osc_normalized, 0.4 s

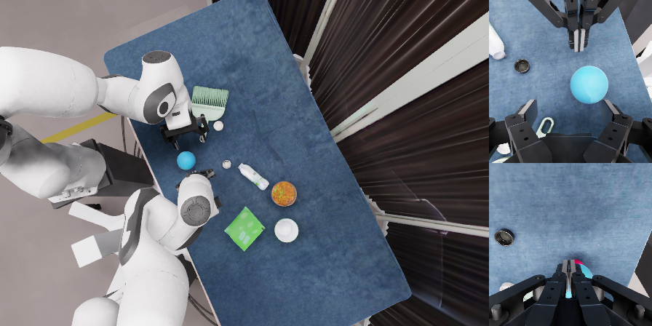R 338 71 80, -1 34 -94, -100 -3 0, 1. L 365 173 90, -10 -51 -86, -99 14 3, 76. Camera 453 -58 1165, 4 9 -99, 91 -41 0

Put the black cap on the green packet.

[0.291, -0.004, 0.007, -0.244, -0.013, 0.053, -0.08, 0.297, 0.142, -0.067, 0.365, 0.000, 0.263, 0.03]
